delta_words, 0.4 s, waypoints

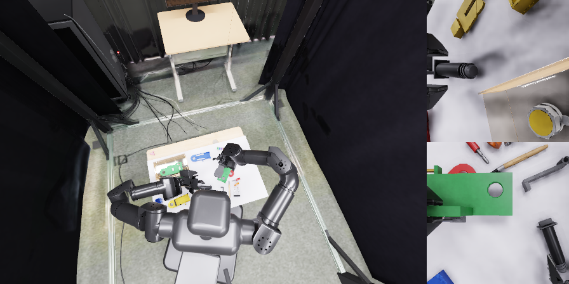R 95 1154 304, 0 100 -1, -91 1 42, 12. L -57 1227 170, 62 78 -5, 8 -1 100, 35. Camera 1294, 2 92 38, 100 -2 0

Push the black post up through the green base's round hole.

R right 0 close 12 L left 2 down 27 near 1 tipaway 0 close 1
